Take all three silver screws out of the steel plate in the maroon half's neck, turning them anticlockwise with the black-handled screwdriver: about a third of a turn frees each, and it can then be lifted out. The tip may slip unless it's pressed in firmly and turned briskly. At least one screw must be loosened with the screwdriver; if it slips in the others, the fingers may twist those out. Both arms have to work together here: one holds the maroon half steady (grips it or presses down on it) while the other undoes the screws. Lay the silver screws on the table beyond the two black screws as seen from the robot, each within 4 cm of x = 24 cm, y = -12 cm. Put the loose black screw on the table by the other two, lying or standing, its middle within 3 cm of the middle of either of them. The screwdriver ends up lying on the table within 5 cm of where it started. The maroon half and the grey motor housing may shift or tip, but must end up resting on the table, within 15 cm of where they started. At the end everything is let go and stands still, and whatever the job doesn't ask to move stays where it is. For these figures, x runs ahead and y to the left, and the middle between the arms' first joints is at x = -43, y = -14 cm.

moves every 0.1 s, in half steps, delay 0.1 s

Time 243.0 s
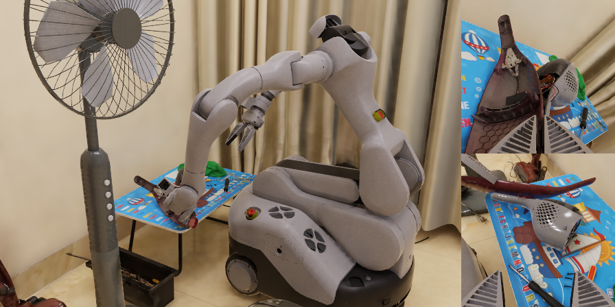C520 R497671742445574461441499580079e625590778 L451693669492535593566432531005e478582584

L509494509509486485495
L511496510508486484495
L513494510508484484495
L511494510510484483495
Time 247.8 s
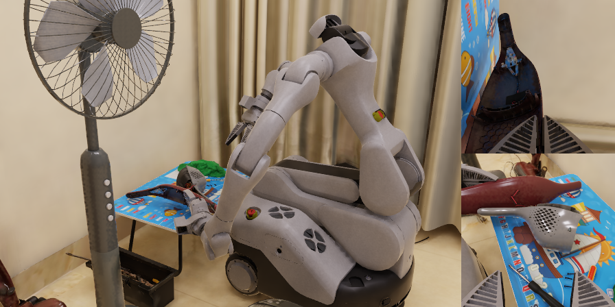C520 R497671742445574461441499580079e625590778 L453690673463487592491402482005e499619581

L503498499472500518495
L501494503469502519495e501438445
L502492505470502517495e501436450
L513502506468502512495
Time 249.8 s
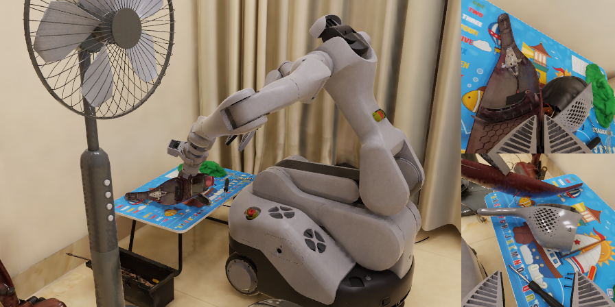C520 R497671742445574461441499580079e625590778 L454680685478570568534440573005e499572561

L485460526472516509495
L471438537473518511495
L472434540470522512495e450570541
L480430543465526513495e440586558
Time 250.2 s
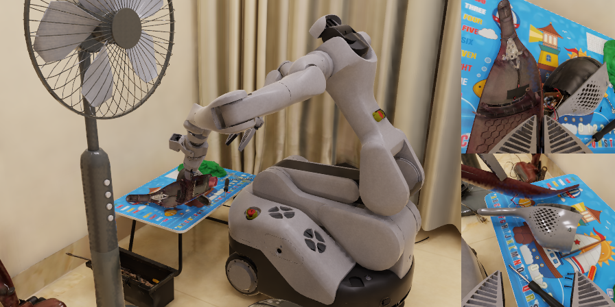C520 R497671742445574461441499580079e625590778 L456681684484583554540456580005e493576567

L490426555465532514495e426576582
L491426558469532514495e418526590
L487428556475530515495e418468590
L476436542485518513495e443454561
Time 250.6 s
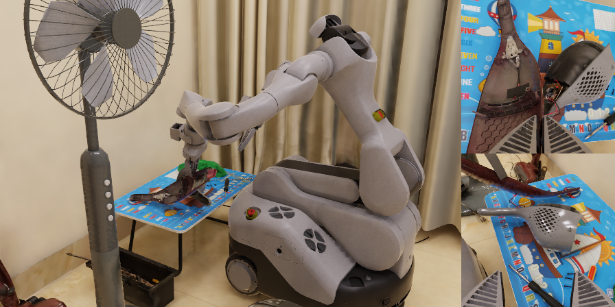C520 R497671742445574461441499580079e625590778 L459679688489591540550470581005e486583574

L468444527495508511496e470462532
L469456519502502510496
L490490502
L496498498
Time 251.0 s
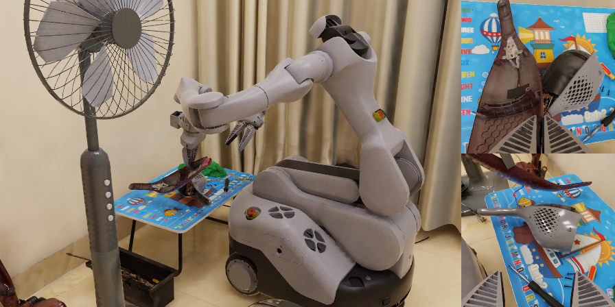C520 R497671742445574461441499580079e625590778 L456671692486592537557476579005e480579580

L495500497
L496500498
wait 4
L499502497505498498496
L500506496509494495496
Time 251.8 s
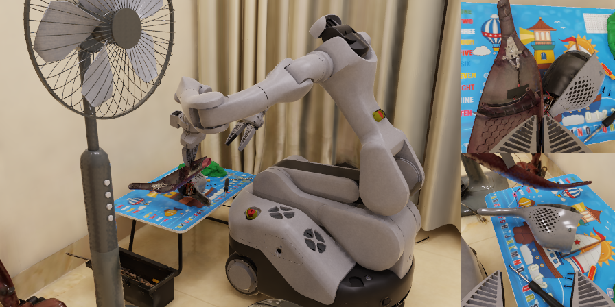C520 R497671742445574461441499580079e625590778 L455671692486592538557476579005e480578580

L500510491511490494496
L501512489516490494496
L502512486516490494496
L502516481514490493496
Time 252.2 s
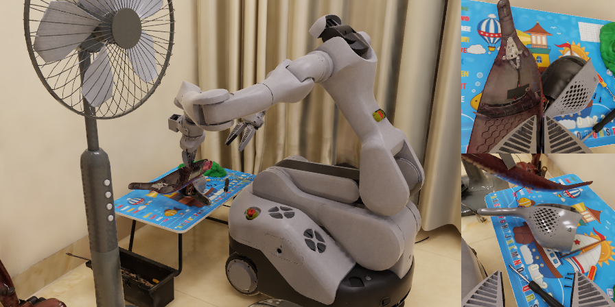C520 R497671742445574461441499580079e625590778 L455672692487588546551466579005e484574575

L501514485517490492496
L499514484517488492496
L517540473514488489496
L531558466513490486496
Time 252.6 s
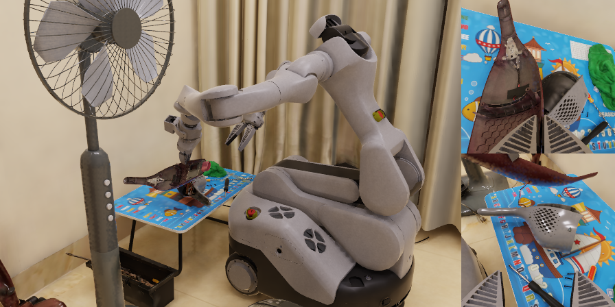C520 R497671742445574461441499580079e625590778 L452669692485581557546455576005e490571569

L530556465515490487496e549548457
L530556465518488486496e558580448
L535558463518488484496e565598446
L531548471518490484496
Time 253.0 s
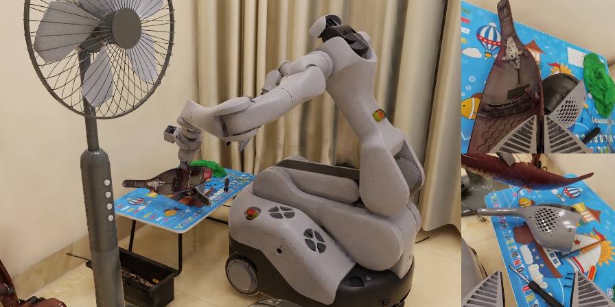C520 R497671742445574461441499580079e625590778 L453674688484574565540444573005e498579561

L518526484518490489496
L510518487519490491496e552556474
L510518487519490493496e553552476
L510516489521492492496
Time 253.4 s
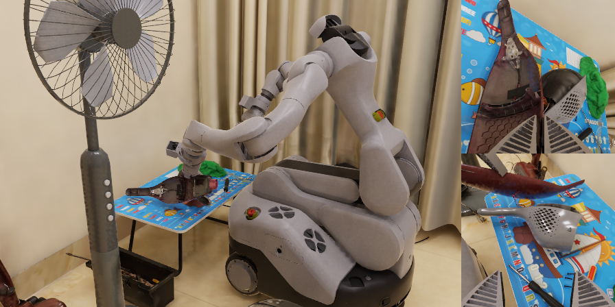C520 R497671742445574461441499580079e625590778 L456680685484565574531432567005e510593555

L507514490521492492496
L504514486519492493496
L503514488519492493496
L503512488520492494496
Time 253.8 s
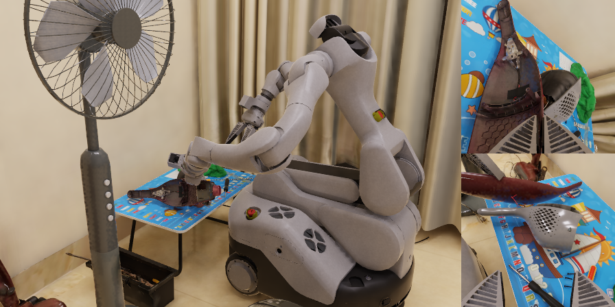C520 R497671742445574461441499580079e625590778 L457682683483555582525423558005e517599552

L502514490520492494496
L501514489520492494496
L493512492520492494496
L489510495521492492496
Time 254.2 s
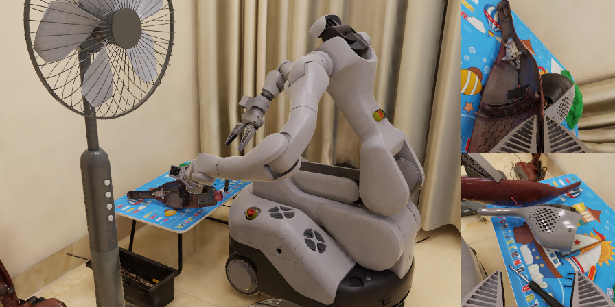C520 R497671742445574461441499580079e625590778 L457684681481546587521415549005e521603552

L484506497520492494496
L481502498518494495496
L487500499512496497496
L489500499512496497496
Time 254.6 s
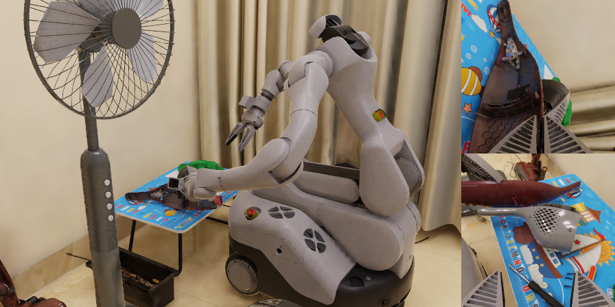C520 R497671742445574461441499580079e625590778 L455686680479536591515409539005e522608554

L493502501513496495496
L489502499513496495496
L489500499513496495496
L489500499513496495496
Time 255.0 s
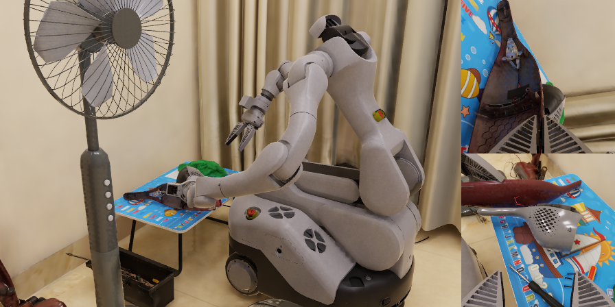C520 R497671742445574461441499580079e625590778 L454687680478529593512406532005e522611556

L493498501508498497496
L497498501
hold
hold
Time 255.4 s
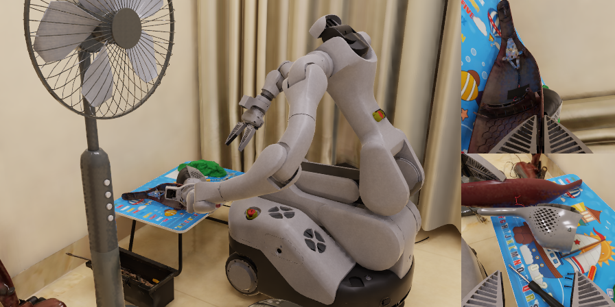C520 R497671742445574461441499580079e625590778 L452687680477525594510405528005e521613557

L501498503
L501498503
L502496501
hold
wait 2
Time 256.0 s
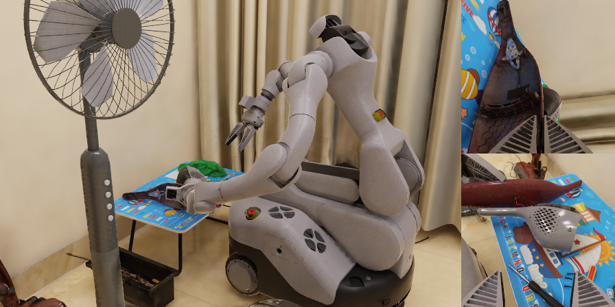C520 R497671742445574461441499580079e625590778 L453688680477525594510404528005e521613557

hold
L500498500497504505496
L503500499493506510496
L505502498489508515496
L506504496487510518496
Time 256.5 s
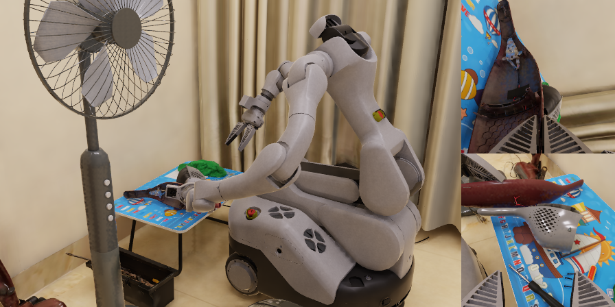C520 R497671742445574461441499580079e625590778 L454687680479527594516406531005e520611557

L507508494486512520496
L505504494486512520496
L505504494486512520496
L505506494486512520496
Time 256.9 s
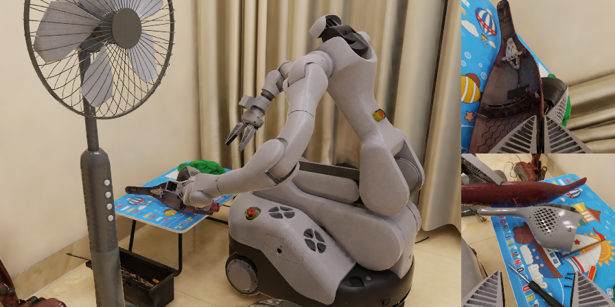C520 R497671742445574461441499580079e625590778 L456688679483533593531412537005e519608555

L503506493486512520496
L502506492486514520496
L500506491488514521496
L500506491488514521496
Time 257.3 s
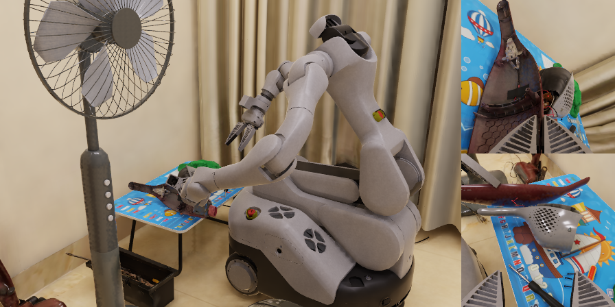C520 R497671742445574461441499580079e625590778 L457690678486539591544420541005e517604554

L500506491489512519496
L500506491489514519496
L499506493490514522496
L499506493490514522496e496488498
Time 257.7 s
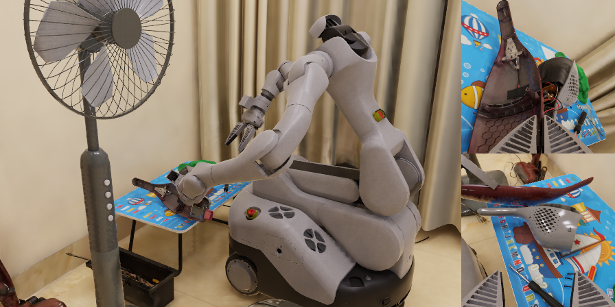C520 R497671742445574461441499580079e625590778 L457692676490545589560431541005e515601554

L501508494490512522496
L499508493490510522496
L499510493490510522496
L499510493490510522496
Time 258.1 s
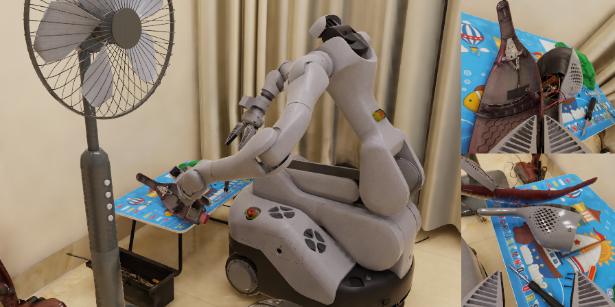C520 R497671742445574461441499580079e625590778 L458694675490549586572444540005e514599554

L499510493492510523496
L499512493492512523496
L501512494492512523496
L503512495492510523496
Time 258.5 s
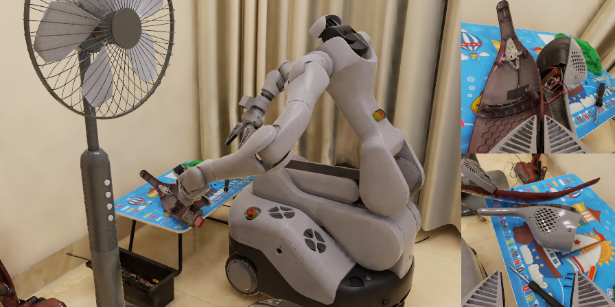C520 R497671742445574461441499580079e625590778 L458696673489553584582456538005e514597553

L504514495492508523496
L505516498489506524496
L508516502491504524496
L513516501491502524496
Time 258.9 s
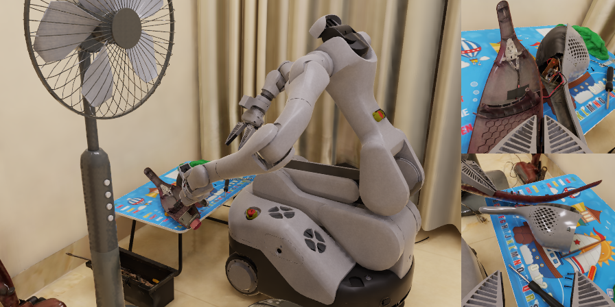C520 R497671742445574461441499580079e625590778 L458699672485556581589473536005e515596552

L513518501492502523496
L514518504492502523496
L512516503493500523496
L511514505493500523496
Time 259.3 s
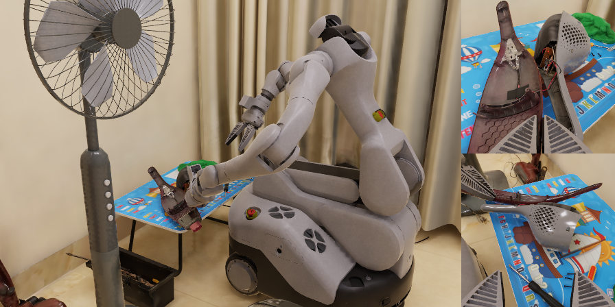C520 R497671742445574461441499580079e625590778 L460703673475558577593493536005e517597551

L511514505492500523496
L506512505492500523496
L506512505494500522496
L505512504495500520496e517522501
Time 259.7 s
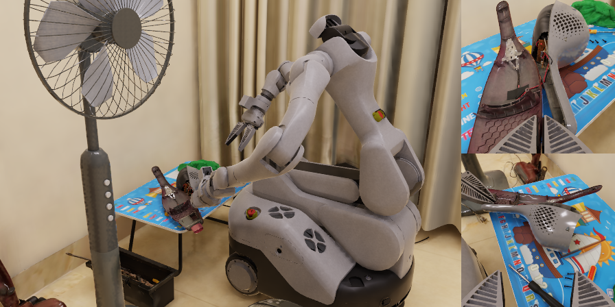C520 R497671742445574461441499580079e625590778 L462706673467559574593507535005e519599551

L500508504495498520496
L500508504494498517496
L501506503497500512496
L498504504497500512496
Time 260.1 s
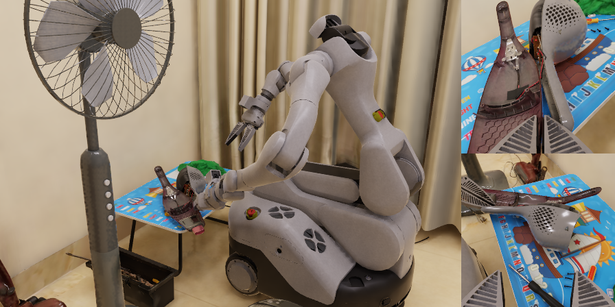C520 R497671742445574461441499580079e625590778 L463709673460557572592520535005e521603552

L498506504496498514496
L500506504497498512496
L498504504499500506496
L496504503500500504496
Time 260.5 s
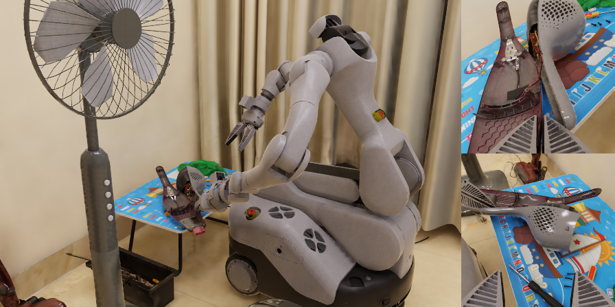C520 R497671742445574461441499580079e625590778 L463710674456556570590527535005e522605552

L497500501
hold
hold
hold
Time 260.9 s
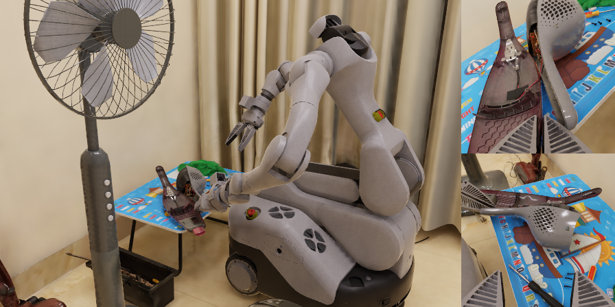C520 R497671742445574461441499580079e625590778 L463711674455556570589528535005e522606553

hold
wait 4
L502502501500500500514
L502502501500500500510
L500500500500500500508
